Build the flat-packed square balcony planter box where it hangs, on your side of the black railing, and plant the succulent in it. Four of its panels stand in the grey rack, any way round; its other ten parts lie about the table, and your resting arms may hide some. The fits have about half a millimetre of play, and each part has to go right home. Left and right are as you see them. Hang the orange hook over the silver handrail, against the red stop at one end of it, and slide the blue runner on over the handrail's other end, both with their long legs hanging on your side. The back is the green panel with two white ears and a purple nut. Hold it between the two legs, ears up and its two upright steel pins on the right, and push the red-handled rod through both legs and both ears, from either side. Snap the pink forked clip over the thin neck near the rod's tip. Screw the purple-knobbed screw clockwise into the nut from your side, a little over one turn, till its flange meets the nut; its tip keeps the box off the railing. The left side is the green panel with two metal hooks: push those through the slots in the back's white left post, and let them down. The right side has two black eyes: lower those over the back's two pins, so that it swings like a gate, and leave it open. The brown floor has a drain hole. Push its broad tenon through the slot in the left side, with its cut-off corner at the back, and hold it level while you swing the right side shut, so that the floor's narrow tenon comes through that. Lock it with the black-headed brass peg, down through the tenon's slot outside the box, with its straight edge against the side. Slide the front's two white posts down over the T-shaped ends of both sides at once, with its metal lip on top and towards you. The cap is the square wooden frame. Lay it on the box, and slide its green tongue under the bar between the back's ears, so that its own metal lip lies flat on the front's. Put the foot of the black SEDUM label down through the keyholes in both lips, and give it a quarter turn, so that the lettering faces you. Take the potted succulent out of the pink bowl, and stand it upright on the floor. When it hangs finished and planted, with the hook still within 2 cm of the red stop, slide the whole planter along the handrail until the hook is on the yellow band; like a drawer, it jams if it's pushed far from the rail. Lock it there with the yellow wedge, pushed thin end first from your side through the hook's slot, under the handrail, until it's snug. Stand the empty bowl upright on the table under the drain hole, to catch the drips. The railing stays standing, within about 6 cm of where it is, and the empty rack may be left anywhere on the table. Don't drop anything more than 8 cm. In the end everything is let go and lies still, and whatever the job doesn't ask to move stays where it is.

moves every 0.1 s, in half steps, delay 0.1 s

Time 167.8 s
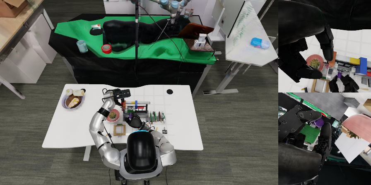C555 R483761373466554577413452496016e531726324 L471710379535587465472474408029e445686328

R507498496497500513490e479496497
R497498497e483496498
Re483496498
R495500497
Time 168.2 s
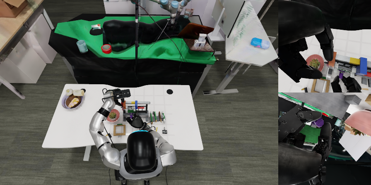C555 R485761374463553577417445498016e527726323 L471710379535587465472474408029e445686328

R497498497
hold
R496498499
hold
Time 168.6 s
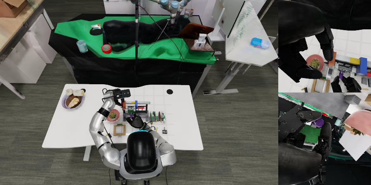C555 R485761373463552577417445497016e527726323 L471710379535587465472474408029e445686328

hold
hold
hold
R500500500500500500526
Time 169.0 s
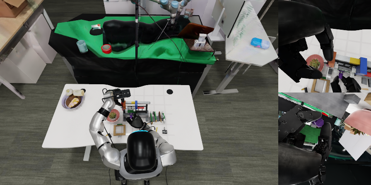C555 R484761373462552576417445497016e526726323 L471710379535587465472474408029e445686328

R500500500500500500526
R500500500500500500520
R502504500500500498514
R502504500500500498510
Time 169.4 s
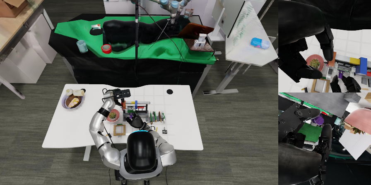C555 R484760373462552577417444496027e526726323 L471710379535587465472474408029e445686328

R500502500500500498508
R500502498500500500507
R500502498500500500506
R500502500500500500505
